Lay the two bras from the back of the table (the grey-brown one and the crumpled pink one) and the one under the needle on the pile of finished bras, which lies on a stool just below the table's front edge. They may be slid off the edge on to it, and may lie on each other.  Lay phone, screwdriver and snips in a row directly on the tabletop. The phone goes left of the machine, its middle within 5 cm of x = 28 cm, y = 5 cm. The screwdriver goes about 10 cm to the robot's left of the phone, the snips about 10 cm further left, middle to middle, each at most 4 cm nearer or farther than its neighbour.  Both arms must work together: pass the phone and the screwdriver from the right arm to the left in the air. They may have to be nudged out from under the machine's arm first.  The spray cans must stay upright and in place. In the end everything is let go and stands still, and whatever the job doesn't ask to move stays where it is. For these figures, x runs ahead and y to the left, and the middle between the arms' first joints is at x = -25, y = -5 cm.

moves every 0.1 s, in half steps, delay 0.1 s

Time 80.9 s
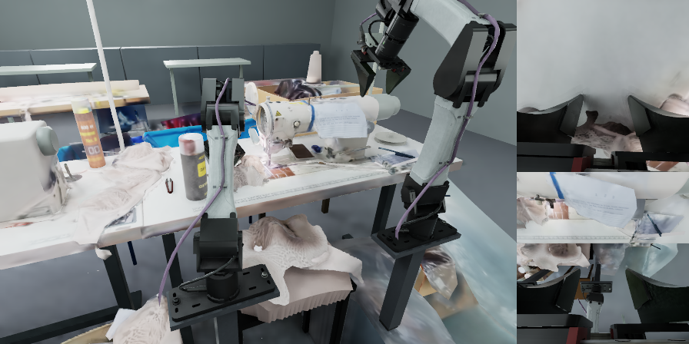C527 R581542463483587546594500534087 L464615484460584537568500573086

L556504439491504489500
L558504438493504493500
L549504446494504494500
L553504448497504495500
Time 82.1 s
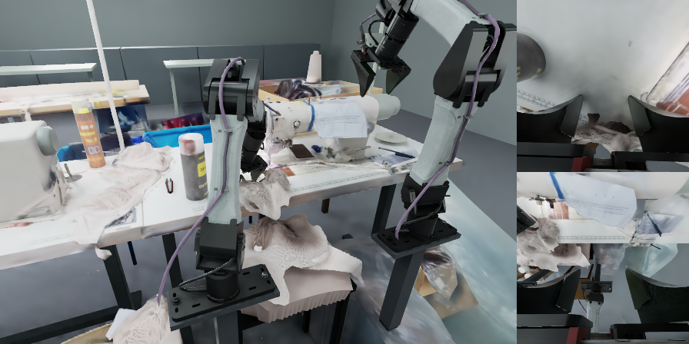C527 R581542463483587546594500534087 L484616456466588533570500571086

L554500462505496504500
L556500461505494504500
L543500463505494504500
L551500454
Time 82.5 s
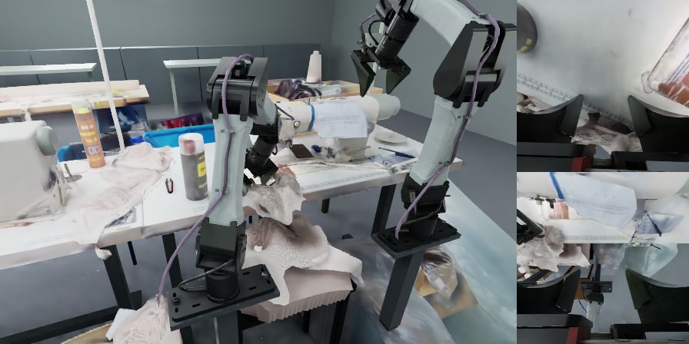C527 R581542463483587546594500534087 L492616450464586535570500571086

L554500450501494502500
L543500456498494501500
L550500452498494501500
L553500445498492501500
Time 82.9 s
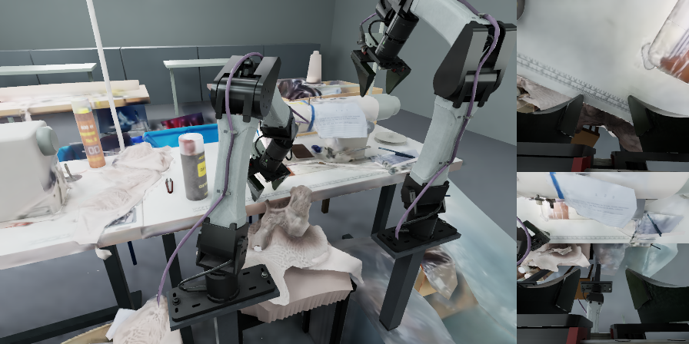C527 R581542463483587546594500534087 L500616444464586536570499571086

L543500452498494501500
L536500459
L524500466497494499500
L515492474
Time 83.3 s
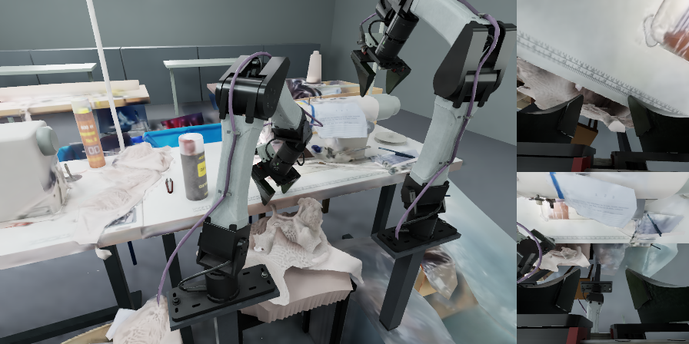C527 R581542463483587546594500534087 L507616439464586536569499572086

L512484478
L507460484
L505436490
L489416512502506499500
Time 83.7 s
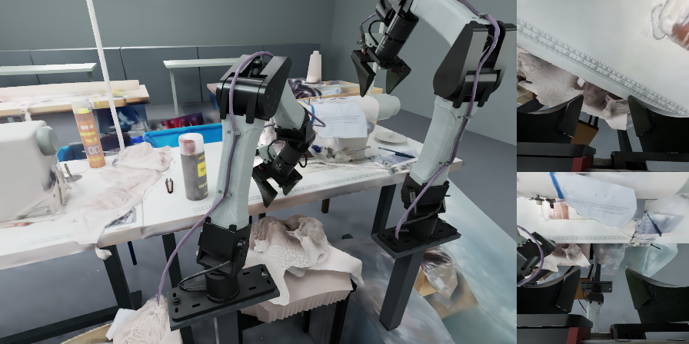C527 R581542463483587546594500534087 L508615435462587532568503574086

L478398540508512497500
L459404563513520494500
L442420577512524497500
L437436580511530498500
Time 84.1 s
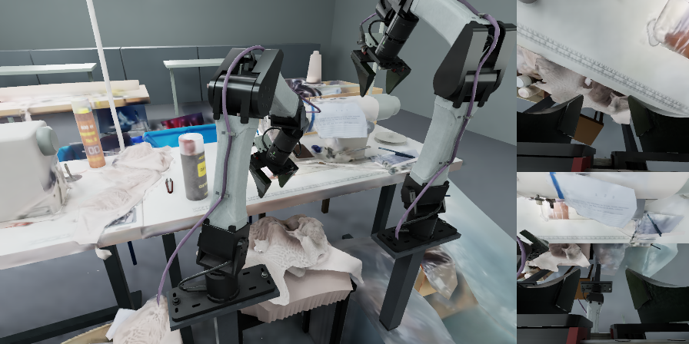C527 R581542463483587546594500534087 L503607436464588530571505570086

L464448574514526496500
L470444585518528496500
L468442596522530493500
L456436608525532494500
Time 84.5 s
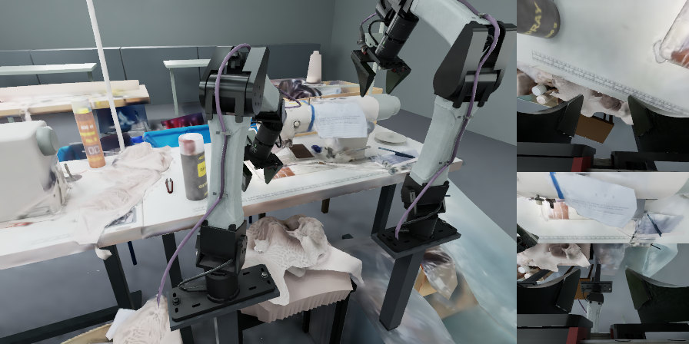C527 R581542463483587546594500534087 L492605440467590528578509562086

L464444598525524494500
L466450599524522497500
L464454605523522500500
L457456616523524500500
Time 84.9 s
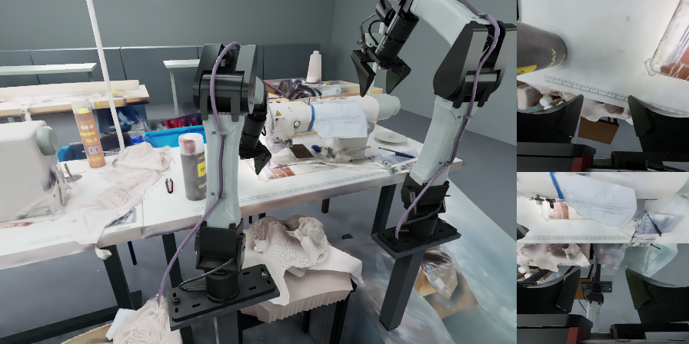C527 R581542463483587546594500534087 L485601446472590532583506556086

L462464602522518501500
L462466602523514502500
L464466608524514501500
L456462622527514502500
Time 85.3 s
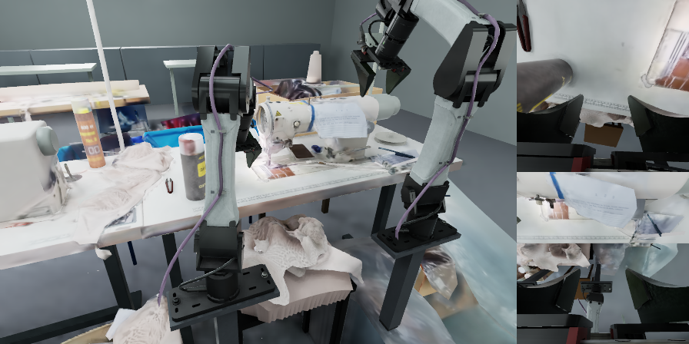C527 R581542463483587546594500534087 L478598456476590536587504548086

L463464606525510503500
L457464605525508503500
L456464608527510505500
L449462619527510505500
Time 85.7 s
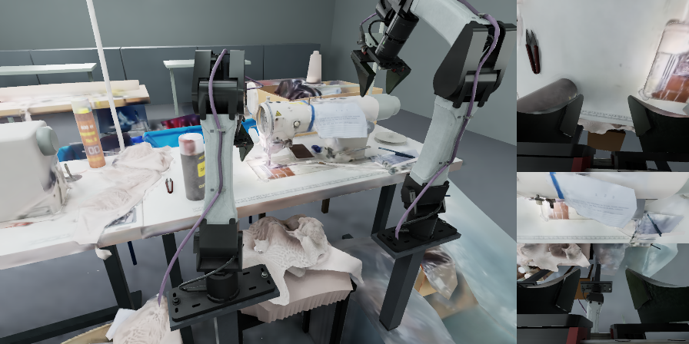C527 R581542463483587546594500534087 L471597466477589540589503545086

L457468598524508504500
L449466591525506506500
L442466584525508506500
L428462597528508506500
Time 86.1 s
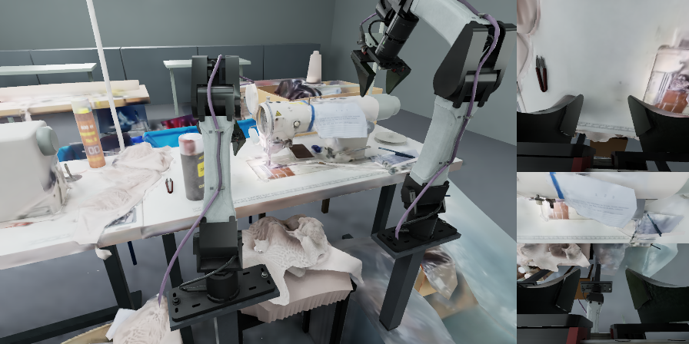C527 R581542463483587546594500534087 L464596475477587544590502543086

L442466584525506506500
L436468578526506507500
L431466571529508508500
L417462578531508509500
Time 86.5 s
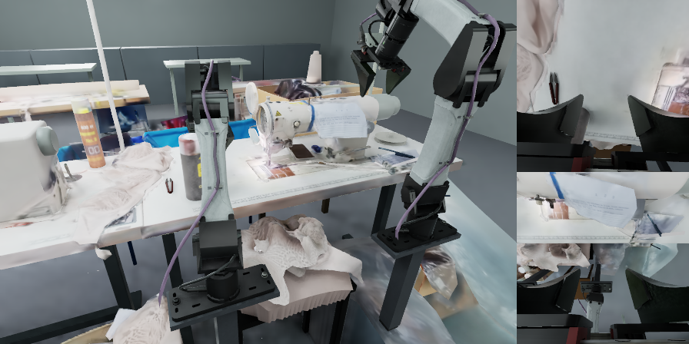C527 R581542463483587546594500534087 L454596481477585547591502541086

L430462577531506509500
L424460574534506509500
L420460569534508509500
L409458569535508511500
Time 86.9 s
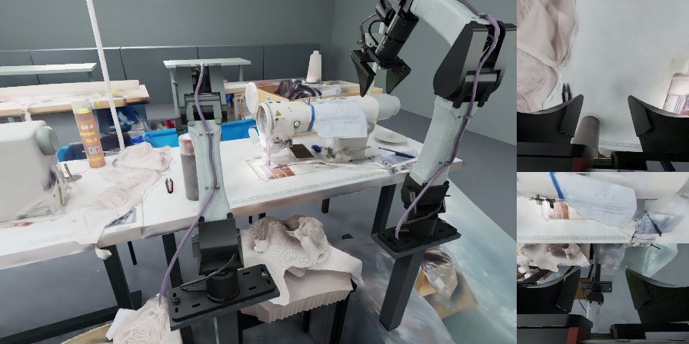C527 R581542463483587546594500534087 L444595483477584550591501541086

L425460566532508510500
L418458565535506511500
L417456566536508513500
L404452569539508513500
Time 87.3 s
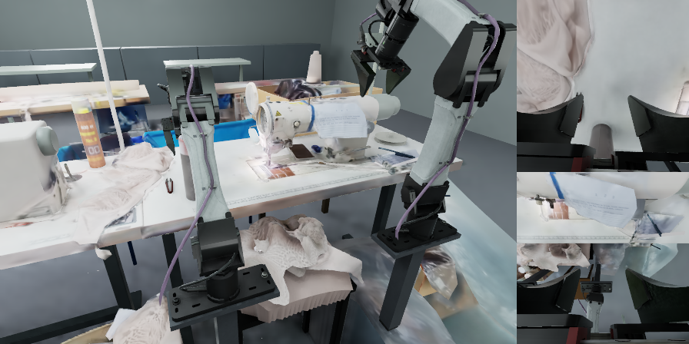C527 R581542463483587546594500534087 L433596484477581554592500539086

L421452566536506513500
L413452569538506516500
L412452574541506517500
L400452582545508519500
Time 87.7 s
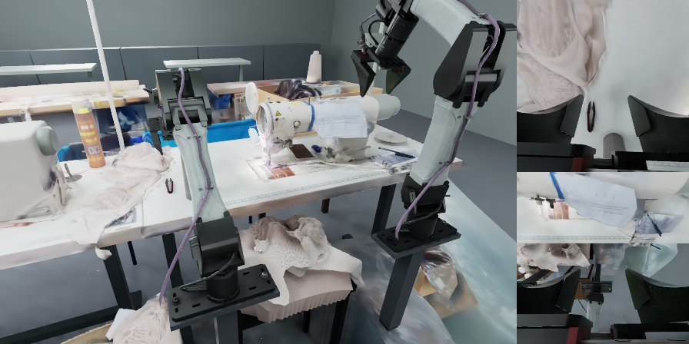C527 R581542463483587546594500534087 L423596485477578558592499538086

L419452574541506517500
L413450576544506517500
L413446583548506520500
L402442592553506524500
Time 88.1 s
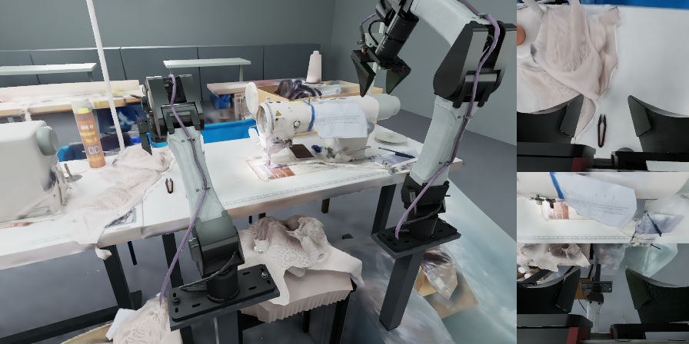C527 R581542463483587546594500534087 L411597489476571566593497537086

L418444580547504522500
L421444578547504522500
L426438577547504522500
L428434581547504522500
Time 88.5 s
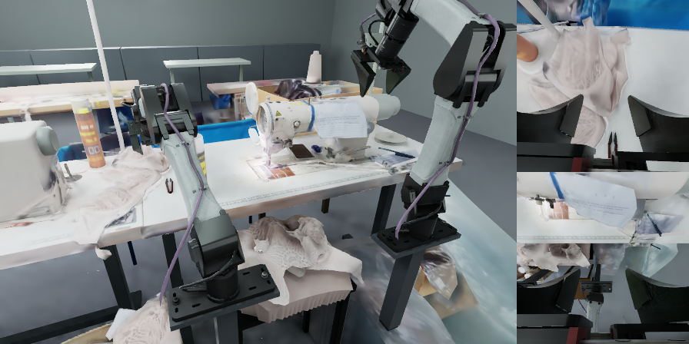C527 R581542463483587546594500534087 L401599495474563573593497536086

L432436573544504522500
L446438560539502521500
L451438554536502520500
L456436554536502520500
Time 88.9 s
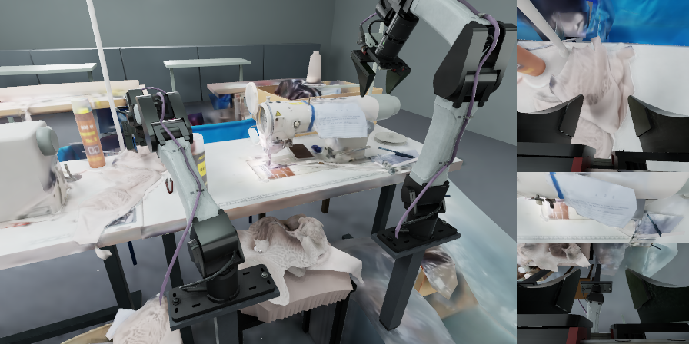C527 R581542463483587546594500534087 L395599499472556578593496536086

L456434554536502520500
L455438549535502518500
L456440546532502518500
L460440542532502518500
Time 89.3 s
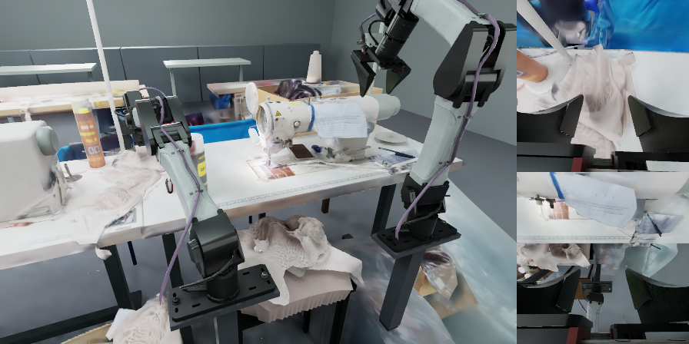C527 R581542463483587546594500534087 L392599502472552581594496535086

L462440541531502519500
L463440542531502519500
L466442540529502517500
L470444538527500516500
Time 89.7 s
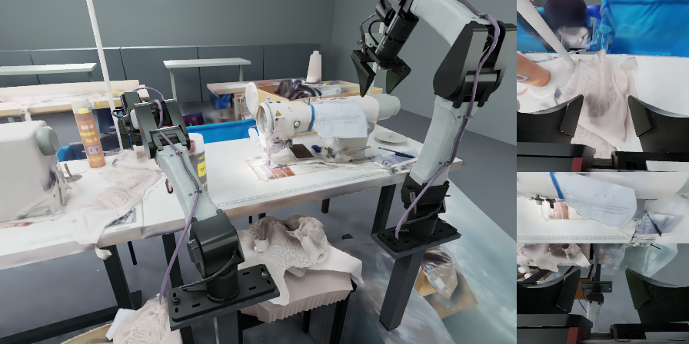C527 R581542463483587546594500534087 L390599503471549582594496535086

L474442533526500515500
L474440533527500516500
L474440530526500515500
L475442532526500515500
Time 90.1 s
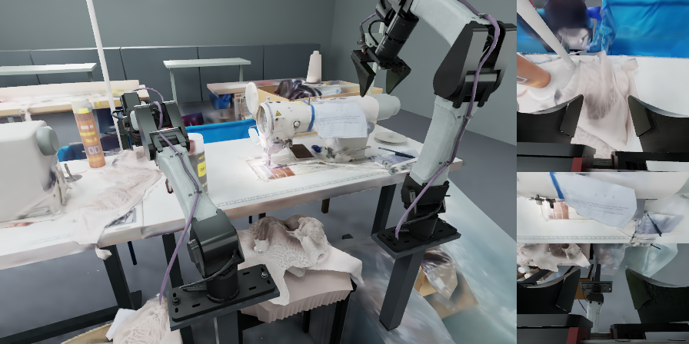C527 R581542463483587546594500534087 L389599504471548583594496535086

L476446529523500514500
L482456523519500512500
L489468516514500508500
L495480510510500505500
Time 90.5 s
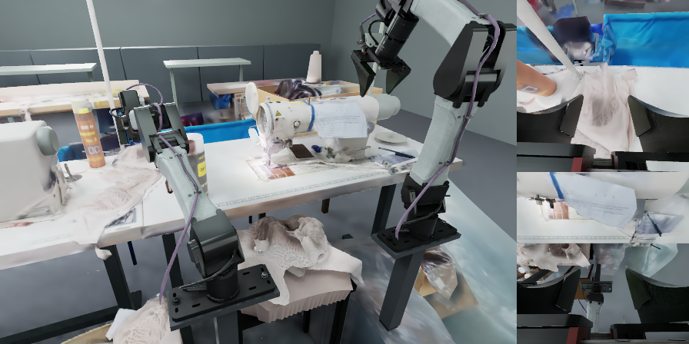C527 R581542463483587546594500534087 L387594507469541586594498535086

L497488507505500504500
L499496503
hold
hold
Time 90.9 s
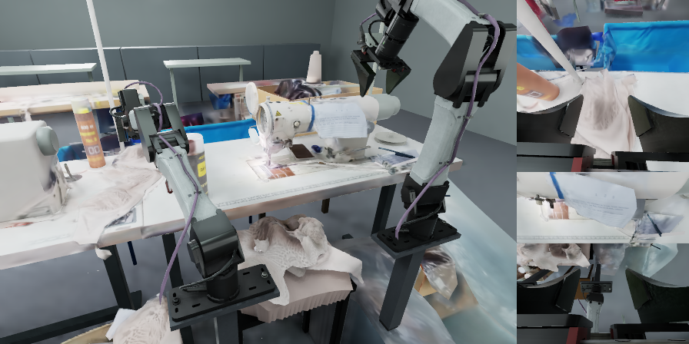C527 R581542463483587546594500534087 L386591508469537588594499534086

hold
R496504498500498500500
R492510495499494498500
R483524487499488498493
R474534481500480496493
R461544472504470495487
R452546473508464495491
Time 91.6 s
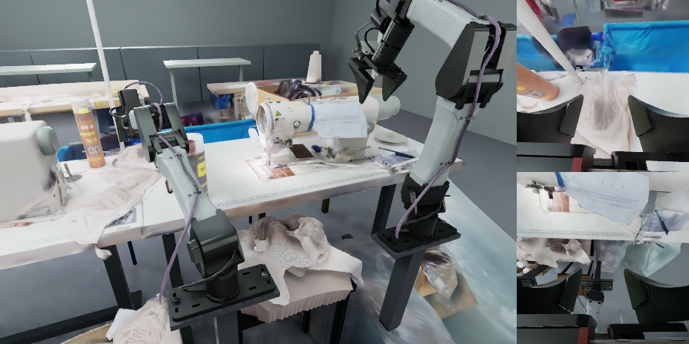C527 R578548460482590540592501539079 L386591508469537588594499534086

R462534481511470495495
R461534487511470495489
R457542487511468495489
R453548482508466495493
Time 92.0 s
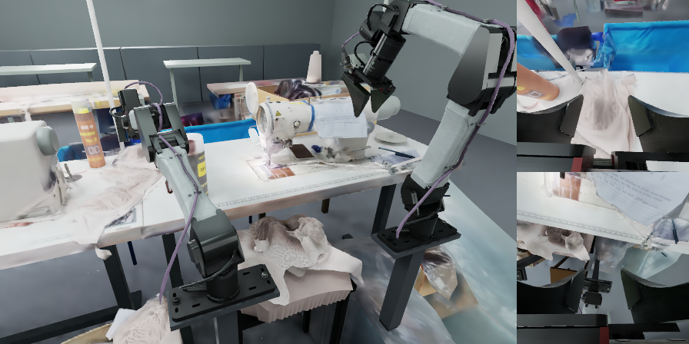C527 R572555455478590537586500552068 L386591508469537588594499534086

R454550479507464493489
R454548484510464494490
R457548484510466494494
R455550481510464494489
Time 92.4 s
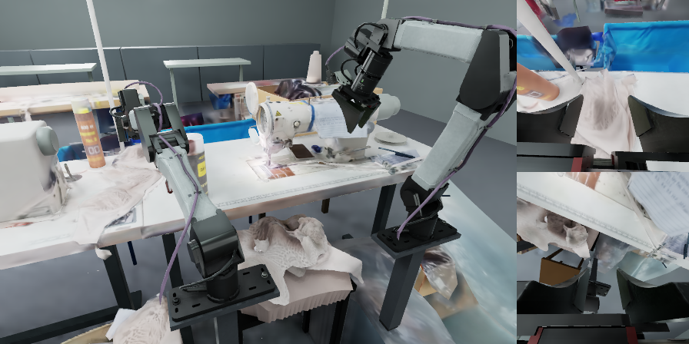C527 R564564449474592531574498567052 L386591508469537588594499534086

R453550482511464495489
R453548482511466495493
R452548483511466495489
R447548484511466495489
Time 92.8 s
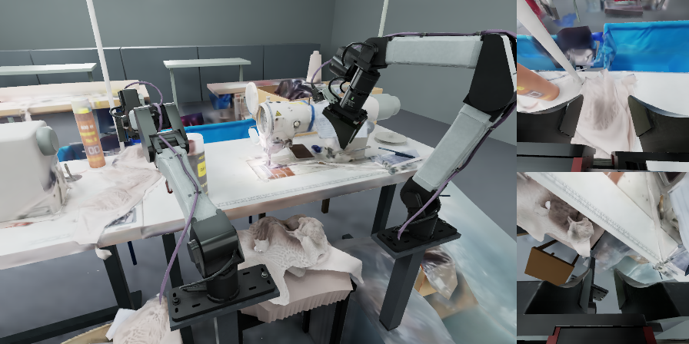C527 R556575442472593525558496581040 L386591508469537588594499534086

R449548482510466496493
R446552482508466495492
R443556481508466495492
R443560481507466493495
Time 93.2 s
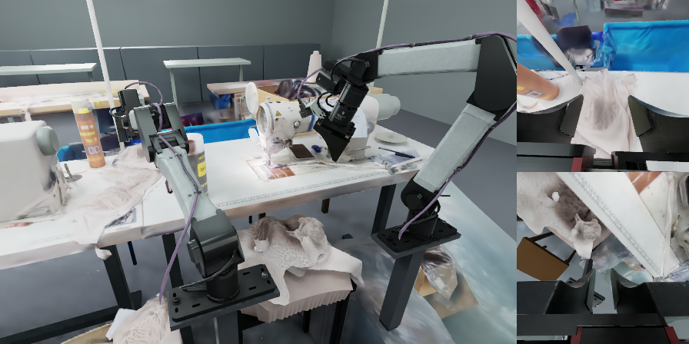C527 R548583437470593521542493591027 L386592508469537587594498534086

R441560481507466493494
R439560482507466493494
R439558482507466493500
R438560480507466493495
